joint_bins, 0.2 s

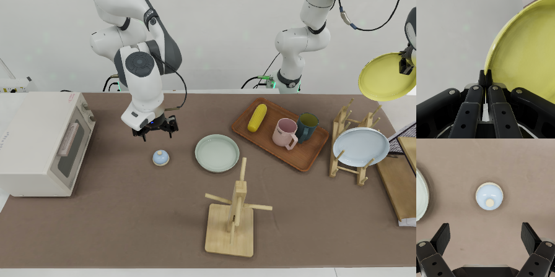R joints 28 6 -7 -110 1 111 14, 519 -206 165, -8 -1 -100, 14 -99 0, 87. L joints 0 6 2 -86 36 47 -45, 349 622 397, -77 32 -55, 51 -21 -83, 4. Camera 1049 -55 881, -59 3 -81, 2 100 2

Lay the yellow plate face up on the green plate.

128 128 128 128 128 128 128 254 128 129 128 130 128 127 128 0
